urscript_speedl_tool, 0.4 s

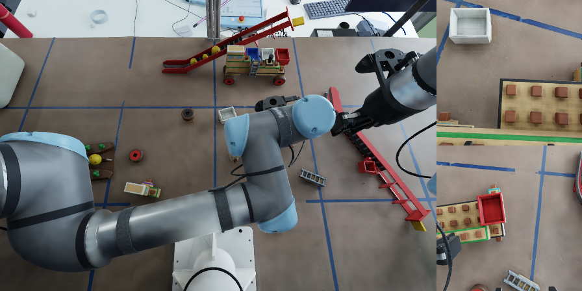R 339 440 192, 0 100 1, 99 0 13, 52. L 160 594 211, -5 98 18, 97 0 25, 78. Camera 699, 1 95 32, 100 -1 0

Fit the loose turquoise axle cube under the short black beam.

speedl(in_tool([0.000, 0.000, 0.000, 0.00, 0.00, 0.00]), a=5) # right
rq_move(106) # right
speedl(in_tool([0.000, -0.001, 0.000, 0.00, 0.00, 0.00]), a=5) # left
rq_move(147) # left
